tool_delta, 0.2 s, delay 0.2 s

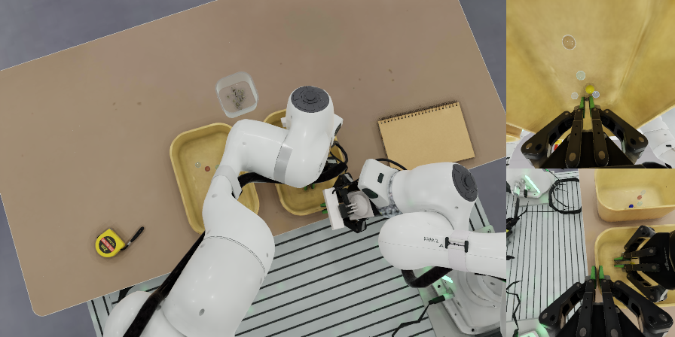R 163 1186 70, -58 81 -8, -28 -11 95, 5. L 124 1234 127, 8 93 -35, 98 -1 22, 7. Camera 1251, 0 99 13, 100 0 0

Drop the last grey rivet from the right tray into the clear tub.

R500500500500500500495 L502498478500500500494
